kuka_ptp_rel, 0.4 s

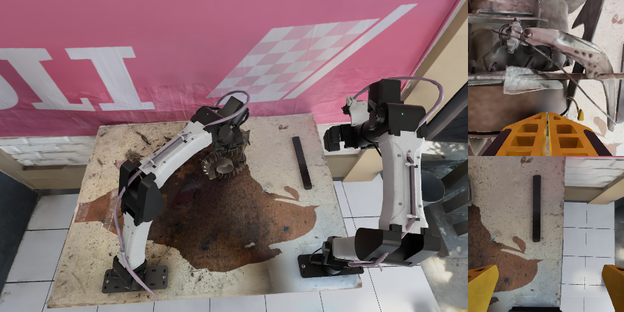R joints -12 76 97 -84 -5 -12, 270 -351 320, 46 -1 -89, 2 -100 1, 94. L joints -44 121 119 -64 -9 -50, 378 -20 196, 41 -17 -90, 9 -97 23, 0. Camera -162 -6 917, 56 -2 -83, -7 -100 -2

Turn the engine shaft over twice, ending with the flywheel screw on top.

L: PTP_REL {A1 3.06, A2 -4.77, A3 -2.50, A4 -3.49, A5 -0.68, A6 3.99}
